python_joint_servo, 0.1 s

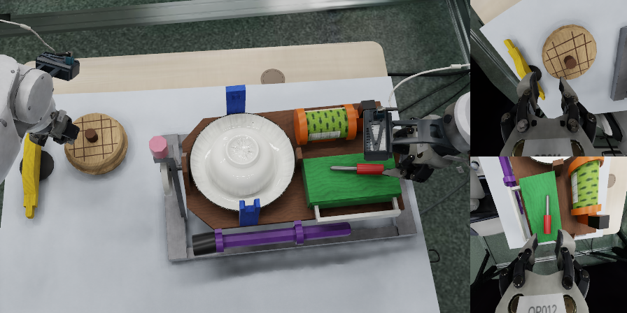R joints 29 -33 -36 -99 3 -43 52, 429 -203 205, 7 43 -90, 99 -15 1, 35. L joints 13 -51 1 -54 3 -6 -68, 562 351 95, 15 -1 -99, -33 -94 -4, 40. Camera 129 62 1014, 37 -3 -93, -7 -100 0
right.servo_j([0.507, -0.574, -0.622, -1.733, 0.045, -0.749, 0.915])
right.gripper.move(0.035)
left.servo_j([0.235, -0.891, 0.026, -0.950, 0.058, -0.100, -1.182])
left.gripper.move(0.040)

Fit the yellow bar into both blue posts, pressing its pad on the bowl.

right.gripper.move(0.034)
left.servo_j([0.270, -0.807, 0.009, -0.961, 0.016, 0.011, -1.155])
left.gripper.move(0.042)
